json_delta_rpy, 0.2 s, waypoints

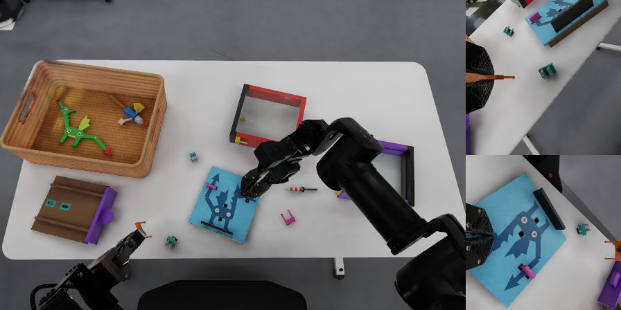R 394 -49 31, -33 56 -76, 86 51 1, 0. L 278 202 76, 67 -19 -72, -38 75 -55, 5. Camera 146 -6 872, 39 -1 -92, 2 -100 2

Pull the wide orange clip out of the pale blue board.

{"right": {"position": {"x": -1.9, "y": -1.3, "z": -3.8}, "rotation": {"roll": -0.5, "pitch": 0.3, "yaw": -0.2}}, "left": {"position": {"x": -1.8, "y": 5.7, "z": -10.1}, "rotation": {"roll": -0.9, "pitch": -0.1, "yaw": 1.4}, "grip": 0.00}}
